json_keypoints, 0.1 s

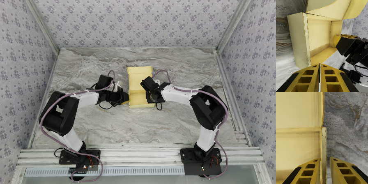R 321 -84 34, 42 0 -91, 3 -100 2, 14. L 292 61 67, 13 -79 -59, 3 -59 80, 0. Camera -186 15 942, 52 -1 -86, -1 -100 0
{"right": {"points": [270.0, -84.2, 142.5, 320.1, -67.1, 33.5, 321.2, -101.6, 34.0]}, "left": {"points": [276.1, 156.6, 138.5, 292.2, 55.3, 75.4, 291.6, 67.2, 59.3]}}

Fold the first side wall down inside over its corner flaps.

{"right": {"points": [270.1, -84.4, 142.5, 320.4, -74.7, 33.5, 321.0, -94.6, 33.8]}}
